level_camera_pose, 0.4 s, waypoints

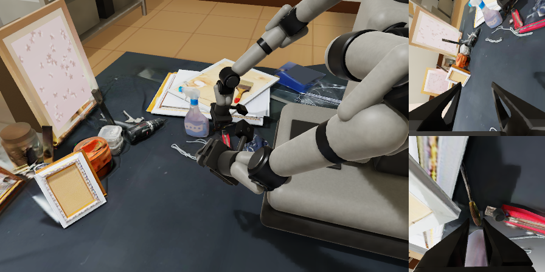R 52 790 1009, -17 98 14, 26 18 -95, 26. L 8 543 556, -50 55 67, 72 69 -3, 60. Camera 814, 0 64 77, 100 0 0
R513697502483598514526518405026 L502636389450555567572569497060

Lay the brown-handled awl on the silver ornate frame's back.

R512699502483598514526518405026
